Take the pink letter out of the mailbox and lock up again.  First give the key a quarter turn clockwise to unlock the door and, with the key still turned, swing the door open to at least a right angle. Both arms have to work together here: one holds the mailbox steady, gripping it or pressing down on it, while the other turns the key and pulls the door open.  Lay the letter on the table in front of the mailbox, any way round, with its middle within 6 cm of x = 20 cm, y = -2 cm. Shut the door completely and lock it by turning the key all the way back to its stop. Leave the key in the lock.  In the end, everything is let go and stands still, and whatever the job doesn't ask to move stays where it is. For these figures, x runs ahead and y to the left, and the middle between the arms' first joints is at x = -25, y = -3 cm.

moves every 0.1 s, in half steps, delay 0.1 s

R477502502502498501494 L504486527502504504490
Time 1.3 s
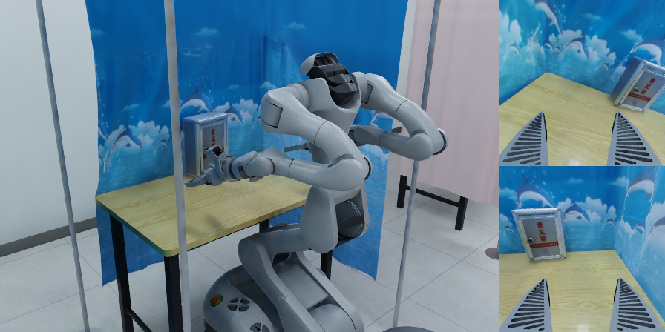C520 R552658740441537571577502563119e639614604 L453659656439536570563469571119e568615543

R456504505505498504494 L504472554501510508490
R447506507505498504500 L502466565501512511500e431550476
R468500507 L502476541502508507500e439530469
R468502507504496501494 L508476546502510507489
R455506507506496502494 L505472556501510508489
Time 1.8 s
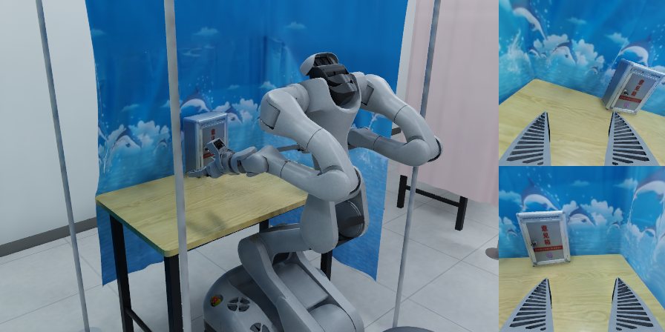C520 R541659741438533571576503565109e637621608 L454653670443531576571472565100e556624541

R445506506505496504500 L505464565501512511500
R445500509506498505493 L504460566501512511490e432558516
R447502510506498505493 L503462568501512511490e427560522
R447500510506496505500 L506460570504512511500
R467496508 L502474541502506507500
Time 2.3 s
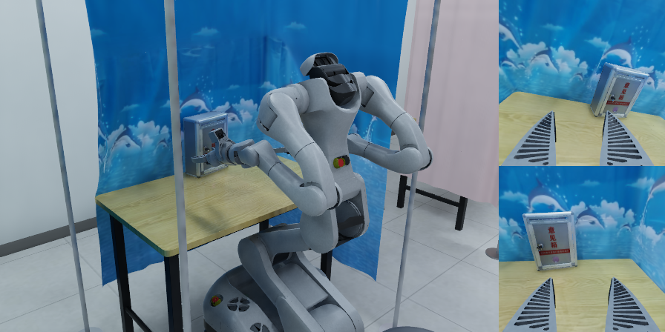C520 R529660743435528571574503567100e633629612 L456645685448526581579478558087e543636546

R465496507506498502494 L500476540501506508490
R452500507506498502494 L503472555501510508490
R445500509505498504500 L502464565501512511495
R447500510506496505493 L502462565502512513489
R447502510507496504493 L502462565502510513489
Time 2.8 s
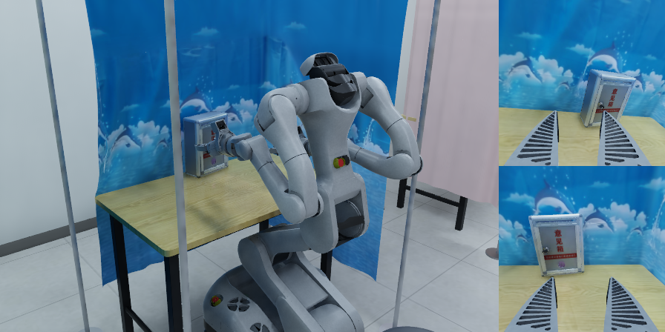C520 R518661744433524570573503569089e629635617 L457638698453521586585483551070e531646555

R445498509507498504500 L501464567501510511500
R465496507 L498476540500506506500
R467496508505498504494 L496474539502506507490
R454498508506496505494 L503472555501510508490e440516546
R445498509506496505500 L504464566501512511500
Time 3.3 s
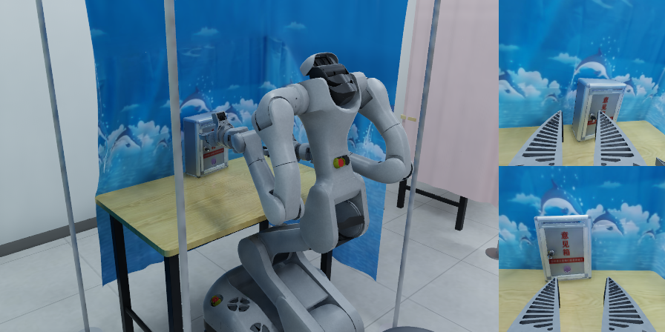C520 R507662745430519569571503571080e623641622 L458631712459517589589489544055e517652568

R445498509506498505493 L501464567501510511492
R445498509506498505493 L500468568502510510491
R444498510506498505500 L497468568502510510500
R446496512506498505494 L494474571501508508494
R444496510506498505494 L493478573499508507494
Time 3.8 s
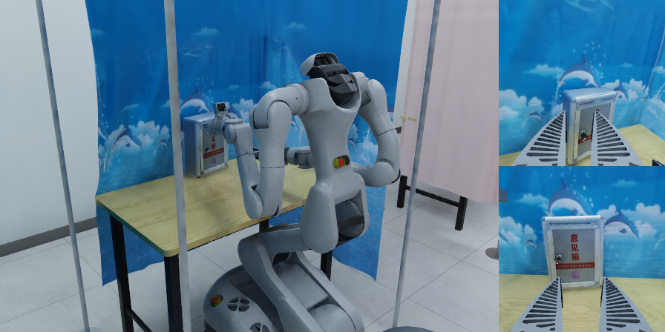C520 R493664747428514568569502572069e615646628 L458624729466513593594495535043e502654583

R445496509506498505500 L489478572499506507500
R445496509506496505493 L486484572498504506500
R444498510506496505493 L482490571497504503500
R443496509506496505500 L480492570497504503500
R444496507507498504494 L482498571
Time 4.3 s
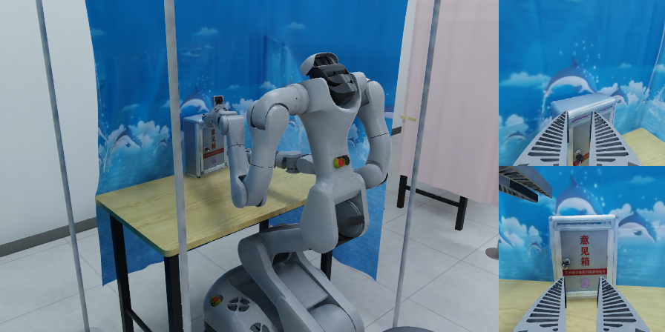C520 R480665749426508566567502574059e607650635 L455623747470515594595500531040e491652600

R444496507507498504494 L477500570497500500500
R448496508506498505500 L477500564
R466494506505498504500 L483496541
R471494504505498504493 L487496534498500499500
R471496504505498504493 L489500535
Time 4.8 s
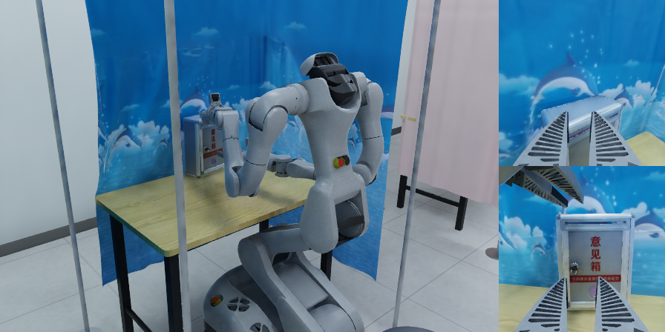C520 R469666750424504565566501576049e600652640 L451624761470517594595500530040e486648611

R472494502e489508525 L490500533
R477494502e495506522 L491500526499500502500
R483498504 L492496522
R485500503502498501500 L493496518
R487498500 L496496515500498500500
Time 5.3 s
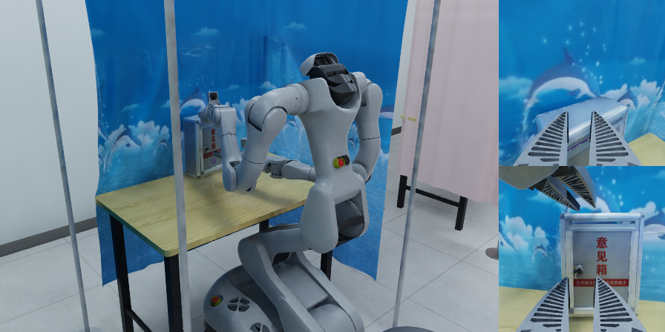C520 R464666751424502565565500576045e598653644 L449625767470518594595501530040e483646616

R489496501 L497498513
R490496499 L497498513e488492508
R488496498500498503500 L494498510e486490507
R487496500 L494498510
R492496501 L496498507
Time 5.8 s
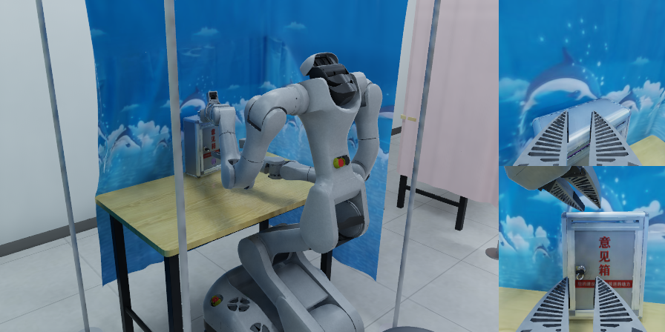C520 R462666751424501564564500576045e596653645 L448626770470519593595501531040e482644618

R496494499 L500498503
R497496497 L502496501
R497496497
R497496497
R497496497
R497496497
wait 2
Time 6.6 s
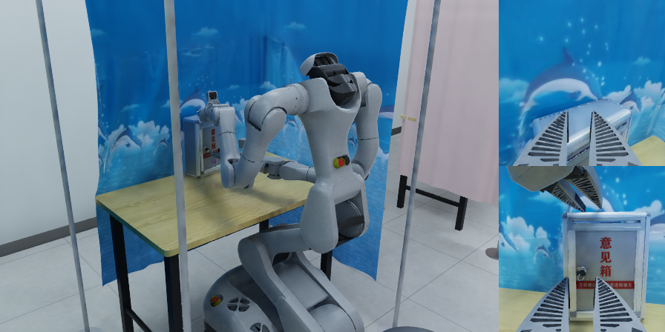C520 R462665751423501564564500577045e596653646 L448625770470518593595501531040e482644618

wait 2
L500506500
L500514500
L498522499
L498528496
L500526497
L500526497
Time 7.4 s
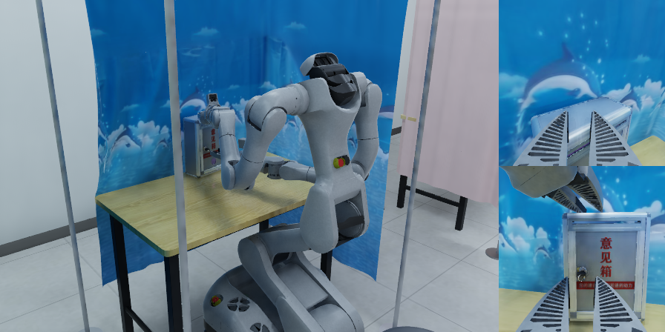C520 R462665751423501564564500577045e596653646 L448628771470518594595500531040e482645617

L498528496
L498526496
L498528496
L500532494494500498500
L500534494493500499500
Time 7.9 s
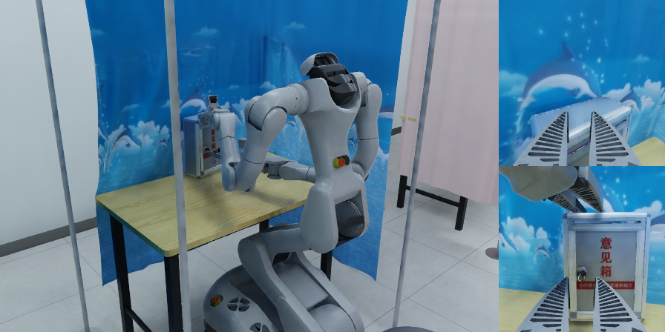C520 R462665751423501564564500577045e596653646 L448628771470516594595500531040e483646615

L500536494493500499500
L500536494493500499500
L500538494494500498500
L500538494494500498500
L500540494493500499500e497498503
L500540494491500498500e498498506
L500542494491500498500e498498506
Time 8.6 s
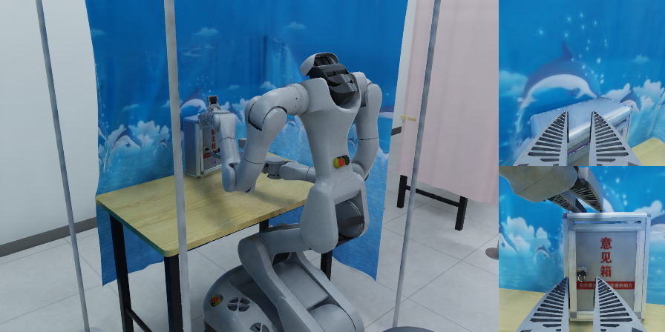C520 R462665751423501564564500577045e595653646 L448628771470515594595500530040e483646615

L500542494491500498500e499498507
R483500514 L500544494491500498500
R468500525 L500544494491500498500
R473498522 L500544494491500498500
R479500522502502501495 L501546493491500498500
R482502521502502501495 L501546493491500498500
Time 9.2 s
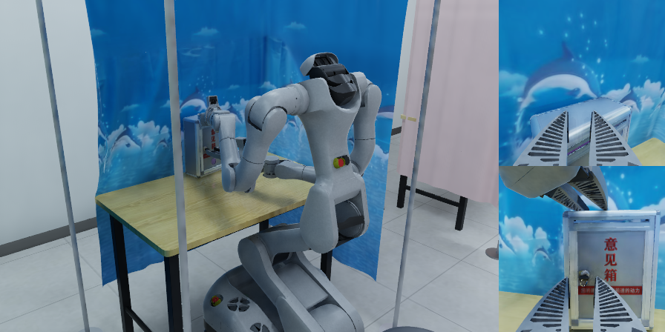C520 R456665754423500564564501577043e591654650 L448628771470515594595500530040e483646614

R485500521 L500546494491500498500
R490500521e493504523 L500546494491500498500
R497500516e502504520 L501546493491500498500
R497500510 L501546493491500498500
R494504510 L501546493490500497500
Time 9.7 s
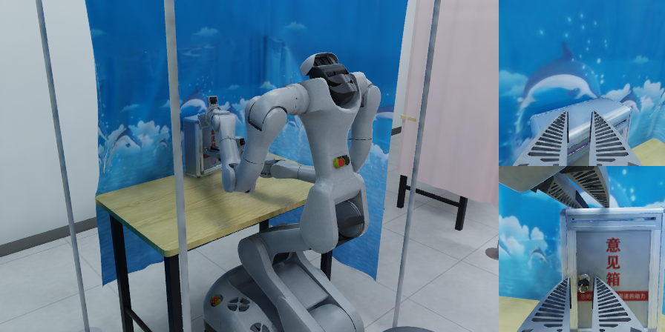C520 R453665757423499564564501577040e588654654 L448628771470514594595500530040e483646614

R494504510 L500546494490500497500
R494502510 L500546494491500498500
R494502510 L501548493491500498500
R497502510 L501548493490500497500
R499502507498500499495 L500548494490500497500
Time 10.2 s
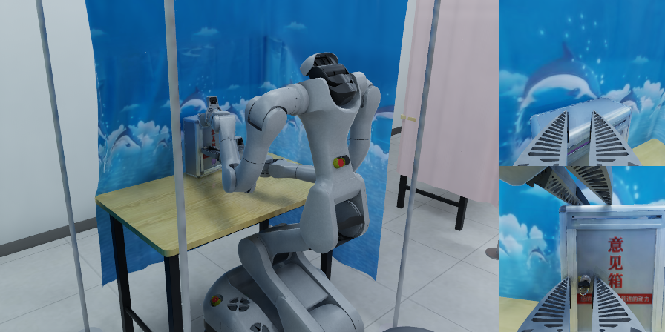C520 R451665759423500564564500577040e586654655 L448628771470514594595500530040e483646614

R503502505498500499495 L498548493488500498500
R503504505501502498490 L501548493488500498500
R505508507500502497490 L501548493490500497500
R503504505501502498490 L499548492490500497500
R503502503501500498490 L499548492490500497500
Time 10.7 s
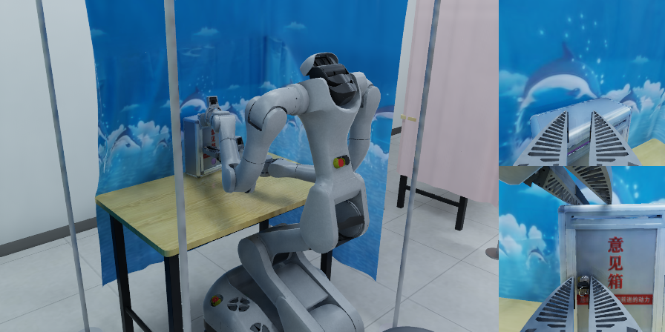C520 R451665759423500564564501577022e586654656 L448628771470514594595500530040e483646614

R502502501500500500490 L501550493490500497500
R500502500500500500490 L501550493490500497500
R500500500500500500495 L499550492490500497500
R500500500500500500495 L501550493490500497500
R500502500500500500495 L501548493490500497500
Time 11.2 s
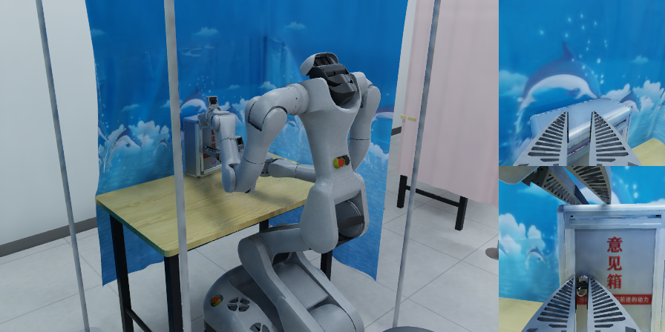C520 R451665759423500564564501577020e586654656 L448628771470514594595500530040e483646614

R500502500500500500505 L501548493490500497500
L501548493488500498500
L501548493488500498500
L501548493490500497500
L501548493491500498500
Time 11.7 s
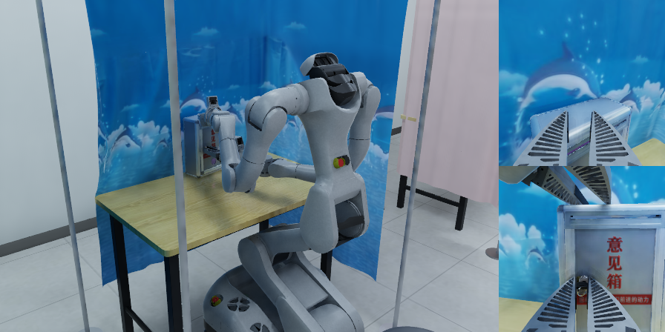C520 R451665759423500564564501577020e586654656 L448628770470514594595500530040e483646614

L501548493491500498500
L498548493490500497500
L500548494488500498500
L500550494488500498500
L501550493490500497500
R500500500469500524500 L501550493490500497500
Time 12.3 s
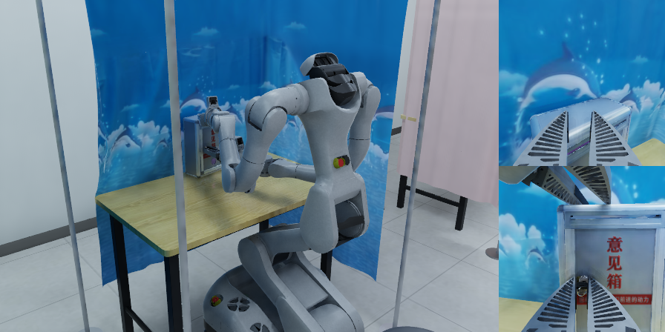C520 R451665759423500564564501577020e585653655 L448628771470514594595500530040e483646614

R500500500440500549500 L499550492490500497500
R501500498430502558500 L501550493490500497500
R501500498430502558500e483488477 L501550493490500497500
R500500497430500558500e489492485 L501550493490500497500
R501502498431500557500 L501550493490500497500
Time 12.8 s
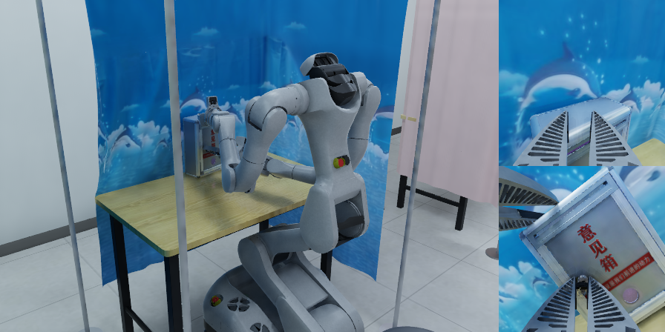C520 R450665759423500564545571554020e579650649 L448628770470514594595500530040e483646614

R500502497431500557500 L501548493490500497500
R498502496430500558500e483488483 L501548493490500497500
R498502496430500558500e489492488 L501550493490500497500
R498502496431500557500 L501550493490500497500
R510500488458484530500 L501548493490500497500
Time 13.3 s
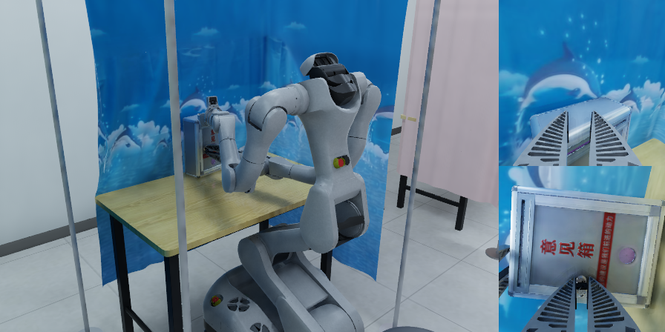C520 R450665759423500564496600495020e578649648 L448628770470514594595500530040e483646614

R522500480489468507500e570540541 L501548493490500497500
R531498476501462498500e591550566 L501550493490500497500
R534500479504462498500 L501550493490500497500
R535500480504462498500 L501550493490500497500
R537500481504462498500 L501550493490500497500
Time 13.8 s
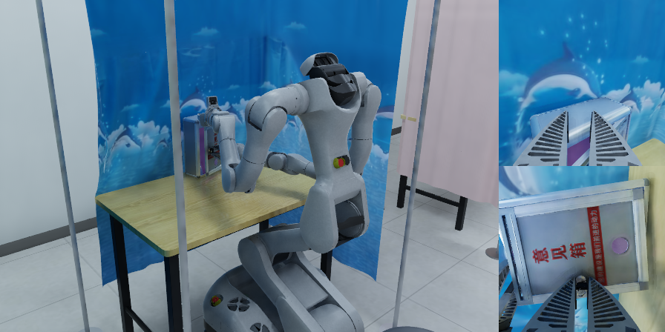C520 R458665755408500539495599488020e590655657 L448628770470514594595500530040e483646614

R547500485504476498500 L501552493490500497500
R557500488504488498500 L501552493490500497500
R560500494 L501550493490500497500
R554500498 L501550493490500497500
R544500501501498498500 L501550493490500497500
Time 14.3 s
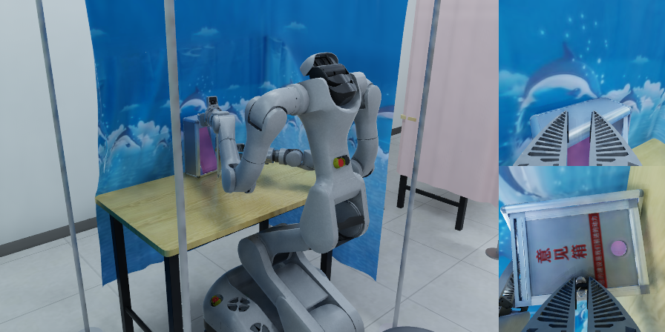C520 R472665753404501527498599490020e601657665 L448628770470514594595500530040e483646614

R526498501 L501550493490500497500
R520498501 L501550493490500497500
R523498504 L501550493490500497500
R523498504 L501548493490500497500
R519498503 L501548493490500497500
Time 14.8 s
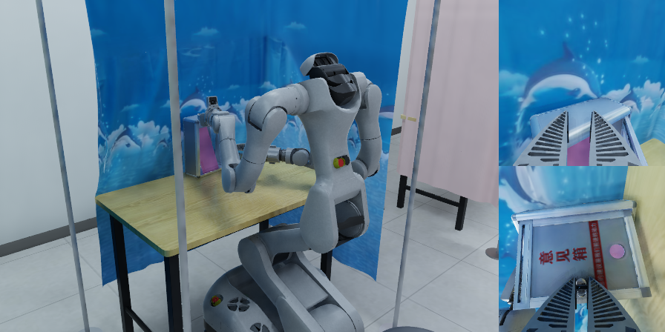C520 R477665754404501527499600490020e605657665 L448628770470514594595500530040e483646614

R516498503 L501548493490500497500
R516498503 L501548493490500497500
R516498503 L501548493490500497500
R513498503 L501548493490500497500
R513498503 L501548493490500497500
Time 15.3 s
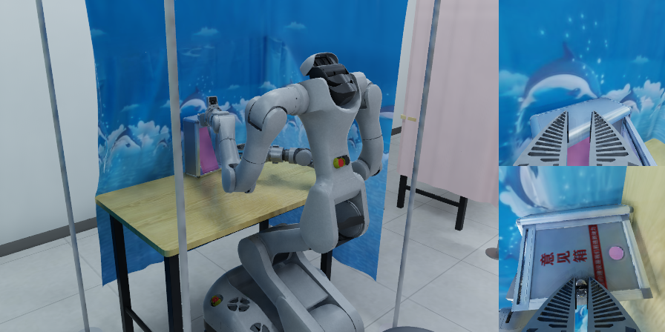C520 R480665755404501527499600490020e607657665 L448628770470514594595500530040e483646614

R509498502 L501548493490500497500
R504498501 L502546494490500497500
L501546493490500497500
L501548493490500497500
L502548494490500497500
L501548493490500497500
L501548493490500497500
L501548493490500497500
R501498498502500501514 L501548493490500497500
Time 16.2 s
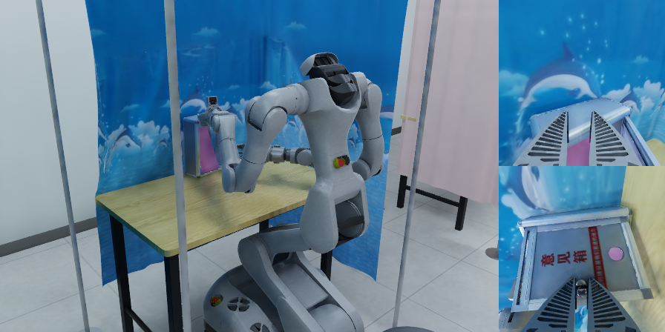C520 R481665755404501527499600490020e608657665 L448628770470514594595500530040e483646614

R501498498502500501508 L501548493490500497500
L501548493490500497500
R498504499 L501548493490500497500
R498504499 L501548493490500497500
L501548493490500497500
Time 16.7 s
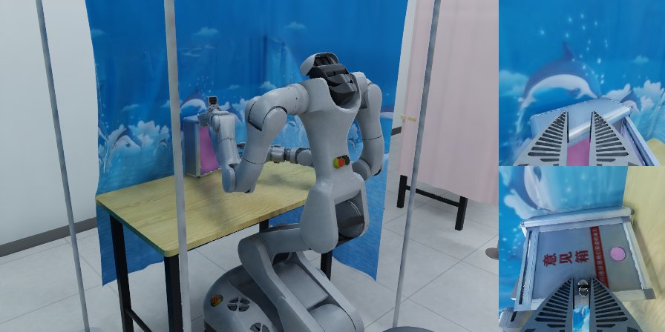C520 R481665755404500527498600491028e608656663 L448628770470514594595500530040e483646614

R507502482504508498510 L501548493490500497500
R515504463507516495510 L501548493490500497500
R524504444508524496500 L501548493490500497500
R530504437508528496496 L501548493490500497500
R526506451504522498500 L501548493490500497500
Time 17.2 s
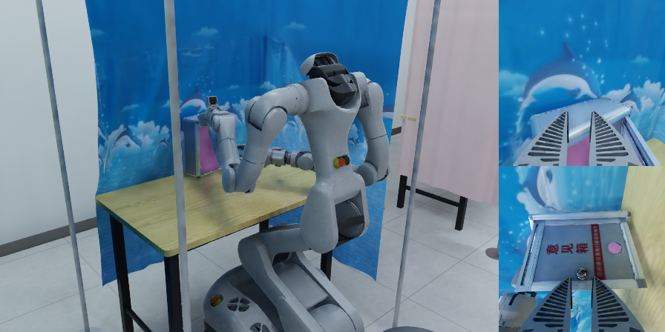C520 R484665745408501540501600499035e610653647 L448628770470514594595500530040e483646614

R504510459505526497490 L501548493490500497500
R482514453511532493492 L501548493490500497500
R489506473506522500490e491472445 L501548493490500497500e503502497
R477512496501516498490 L501548493490500497500
R479510500503508497494e493504505 L501548493490500497500e503502497
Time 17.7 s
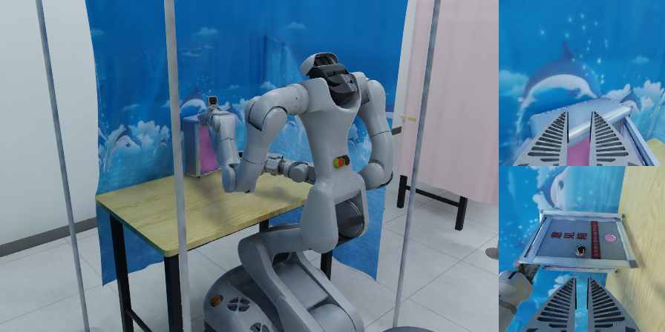C520 R481669736418502557505600505015e609647628 L448628770470514594595500530040e483646614

R489498504e510508516 L501548493488500498500e503502497
R502498507e522512521 L501550493488500498500e503502497
R470504498504508498500 L502550494490500497500
R472504499503508500500e485506508 L501548493490500497500e502502494
R486496504e506510518 L501550493490500497500e502502494
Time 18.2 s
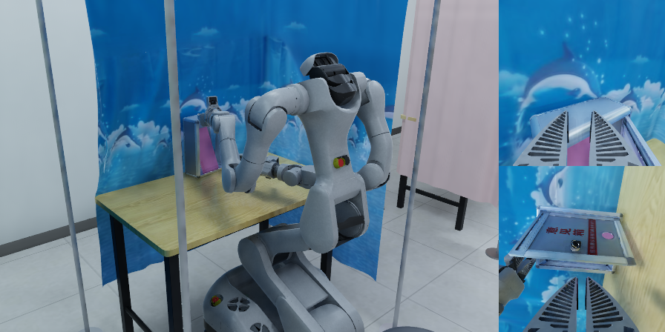C520 R476669735420501560506600506014e608648630 L448628770470514594595500530040e483646614

R479502506504506498500 L501550493490500497500
R477504499503506497495e487506510 L501550493490500497500e502502494
R489498501500504500495e503508515 L501550493490500497500e502502494
R473502519505506497500 L502550494490500497500
R473506516505506497500e476510522 L502552494490500497500e502502494
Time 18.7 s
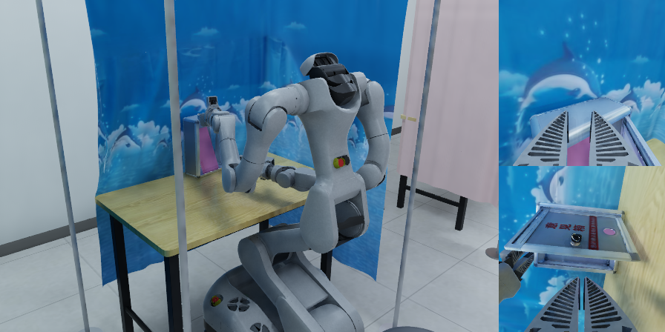C520 R471671736422501563509599509007e605650634 L448628770470514594595500530040e483646614

R459500520508508496500 L501552493490500497500
R463504521508510494500 L501550493490500497500
R479496543511506493500 L502550494490500497500
R500494565515502489500 L502550494490500497500
R506496555513500490500 L501548493490500497500
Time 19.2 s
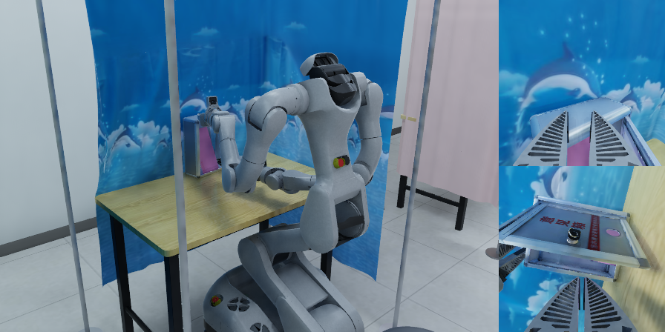C520 R467672746426501567517597517007e601652639 L448628770470514594595500530040e483646614

R526494525516496487500e536512528 L501548493490500497500
R555496513520496483500 L502548494490500497500
R558500509519496484500 L502548494490500497500
R558504512517496483500 L501546493490500497500
R564504517521496481500 L501546493490500497500
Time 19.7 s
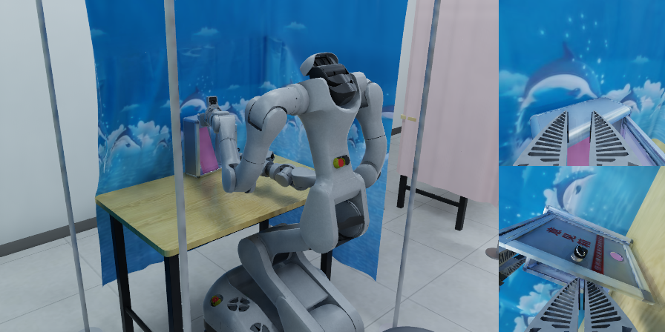C520 R478671750424500565527591532007e610654645 L448628770470514594595500530040e483646614

R552504516519496484500 L502546494490500497500
R550506519520496483500 L502546494490500497500
R556502527522496480500 L501546493490500497500
R542502522517496486500 L501546493490500497500
R537504524519494484500 L502546494490500497500
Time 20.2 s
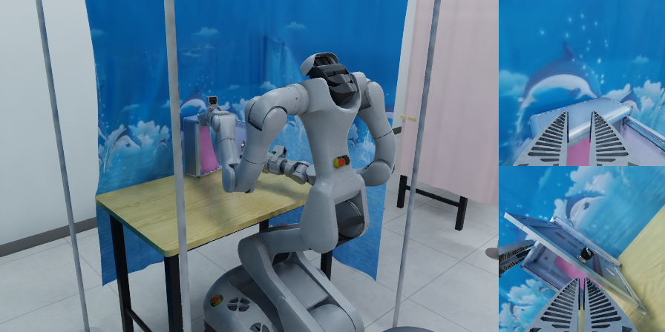C520 R492672756422500563539579548007e623653651 L448628770470514594595500530040e483646614

R547502537525494479500 L502548494490500497500
R544502540525496479500 L501548493490500497500
R531502532520496483500 L501546493490500497500
R494504510523498483518 L502548494490500497500
R462506492527500478518 L502548494490500497500
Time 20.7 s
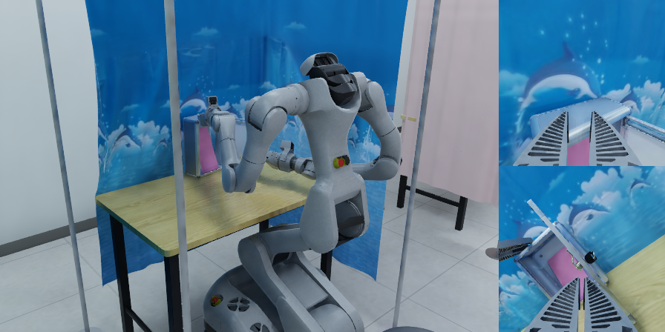C520 R499673764420501560549559564016e629652658 L448628770470514594595500530040e483646614

R442498488528502479532 L501546493490500497500
R438492489530502481525 L501546493490500497500
R431492494530504481535 L502548494490500497500
R428492502530504481525 L502548494490500497500
R427492512526502482536 L501546493490500497500
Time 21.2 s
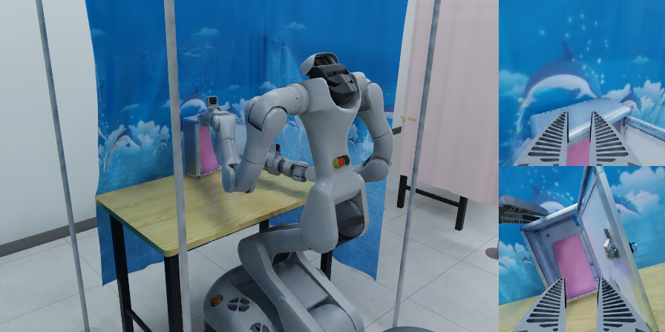C520 R484674761422501562560529575069e621655662 L448628770470514594595500530040e483646614

R433494517521502484527 L501546493490500497500
R446494514519502487513 L502546494490500497500
R456494512513502490527 L502546494490500497500
R463496513511502493526 L501546493490500497500
R468496510508500494513 L501548493490500497500
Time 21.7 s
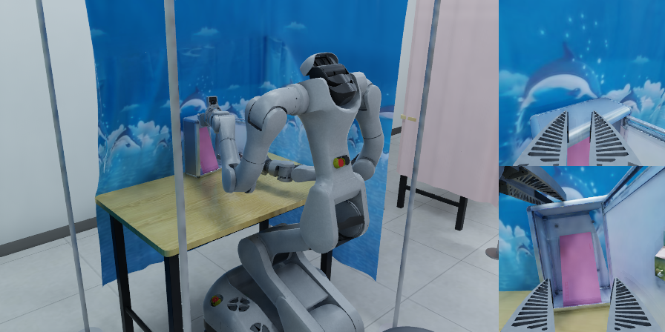C520 R471674764423500564564509577119e610657668 L448628770470514594595500530040e483646614

R475496508507500495500 L502548494490500497500
R479496506507500495500 L502546494490500497500
R482498503505500497500 L501546493490500497500
R483498504505500497500 L501548493490500497500
R485498503 L502548494490500497500
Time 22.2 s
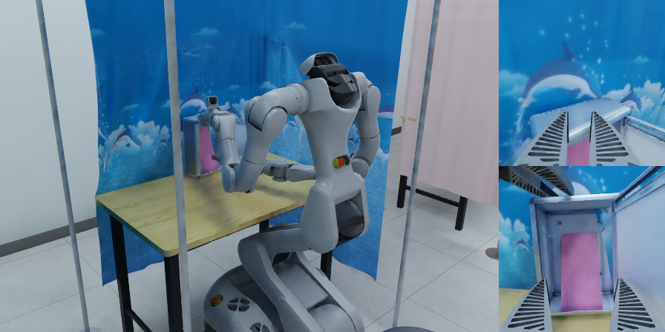C520 R467674766423500564564503577119e606657670 L448628770470514594595500530040e483646614

R485496503503500497500 L502548494490500497500
R483498501504500495500 L501548493490500497500
R487498500 L501548493490500497500
R493498499 L502548494490500497500
R496498499 L502548494490500497500
